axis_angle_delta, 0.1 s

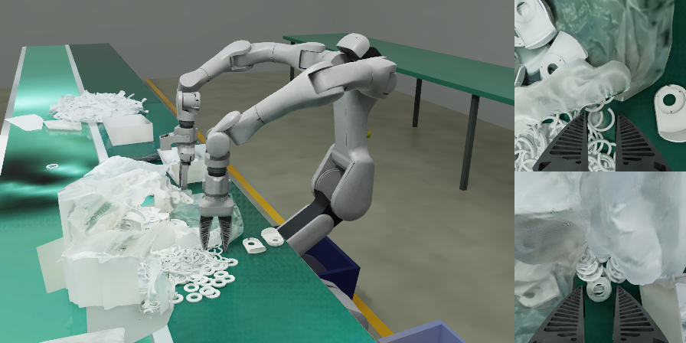R 548 -286 22, 10 -1 -100, -11 -99 0, 53. L 567 228 17, 5 -1 -100, -97 24 -5, 50. Camera 968 1682 810, -33 -88 -34, -94 35 0

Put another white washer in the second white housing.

right position: 0.0 0.0 0.0; rotation: 0.14 -0.99 -0.04 0.1
left position: 0.0 0.0 -0.1; rotation: -0.79 0.10 0.61 0.4; gripper: 5.2
